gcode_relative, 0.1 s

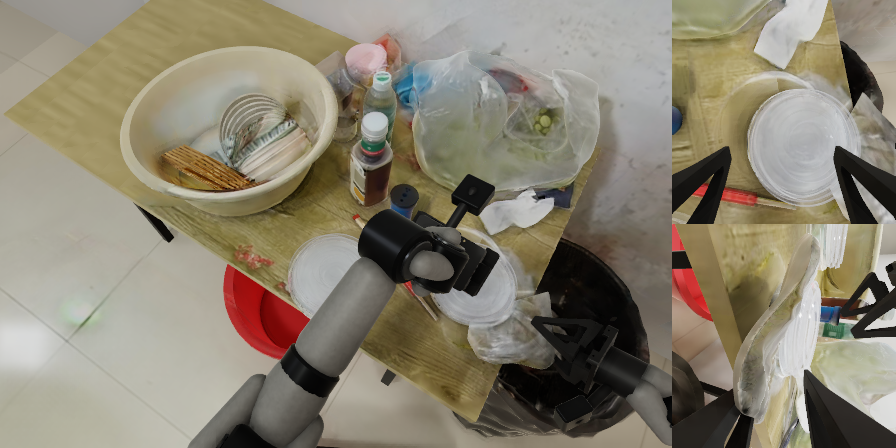R 419 -196 43, 58 73 -37, 23 28 93, 36. L 516 -66 94, 36 -48 -80, -60 -77 20, 81. Base. Camera 234 99 708, 46 4 -89, 6 -100 -1

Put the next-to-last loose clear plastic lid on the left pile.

T1 G91 G1 X0.4 Y-0.4 Z1.2 A0.0 B-0.2 C0.0 S36.4
T2 G91 G1 X0.1 Y-0.1 Z-0.5 A0.1 B-0.1 C0.0 S81.9
